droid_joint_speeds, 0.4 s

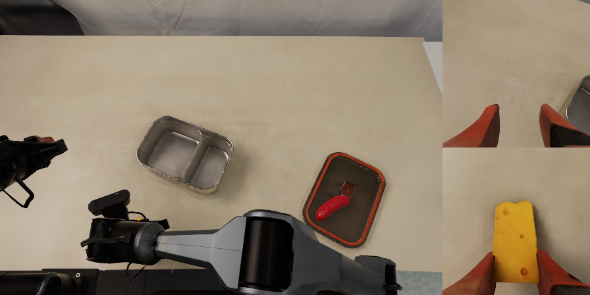R joints 82 130 -97 -11 55 66, 112 154 37, 19 7 -98, 35 -94 0, 32. L joints 2 46 -39 0 45 -17, 233 290 246, 69 1 -72, 21 -96 19, 33. Camera -16 -34 738, 45 0 -90, -1 -100 0

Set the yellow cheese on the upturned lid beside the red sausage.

[0.00, 0.01, -0.03, 0.00, 0.03, -0.02, 1.00, 0.00, 0.00, 0.00, 0.00, 0.00, 0.00, 0.67]
